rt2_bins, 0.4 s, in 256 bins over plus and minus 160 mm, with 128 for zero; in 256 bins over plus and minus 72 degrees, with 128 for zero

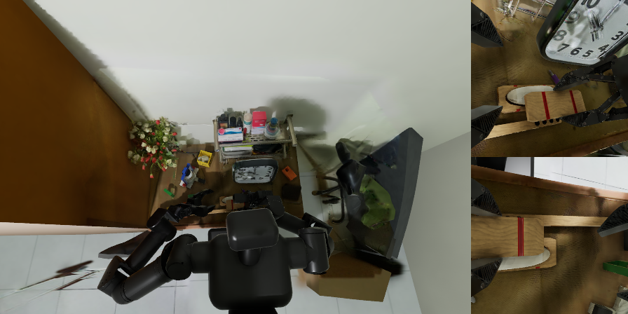R 231 13 58, -1 45 -89, 100 3 0, 54. L 258 158 113, 34 -62 -71, -92 -4 -40, 75. Camera 72 40 1344, 33 -1 -94, -4 -100 0

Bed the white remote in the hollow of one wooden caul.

0 142 143 127 129 128 130 224 128 128 128 128 128 128 67
